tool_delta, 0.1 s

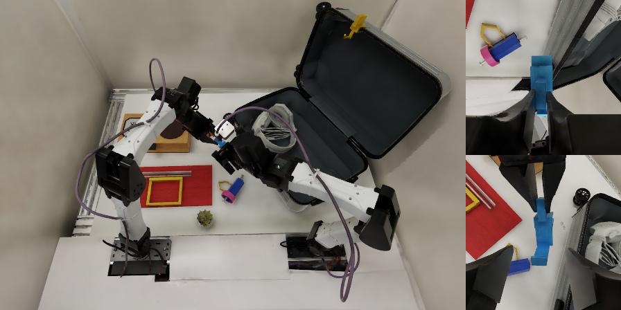R 3 706 442, -52 48 71, 67 -28 68, 68. L -47 731 503, 49 87 10, 62 -42 66, 12. Camera 950, 1 86 52, 100 -2 0

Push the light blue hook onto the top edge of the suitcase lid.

R487501504494494492501 L500500500500500500488
